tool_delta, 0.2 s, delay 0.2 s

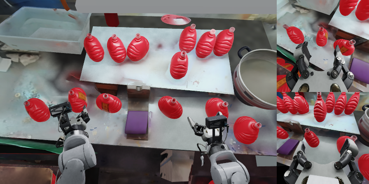R 273 720 213, -15 25 96, 99 1 16, 121. L -271 714 225, -33 49 81, 93 2 37, 80. Camera 923, 0 92 40, 100 0 0

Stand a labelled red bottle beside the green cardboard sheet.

L528498554522489485501
